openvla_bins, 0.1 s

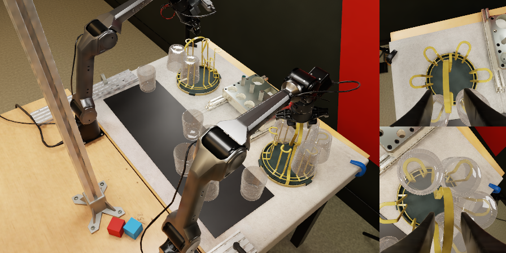R 344 -6 1039, 29 42 86, 95 -6 -30, 32. L 17 -376 1296, 37 38 85, 49 70 -52, 37. Camera 969, 0 -68 -74

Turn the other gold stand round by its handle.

126 125 122 128 128 128 93 128 128 128 128 128 128 92
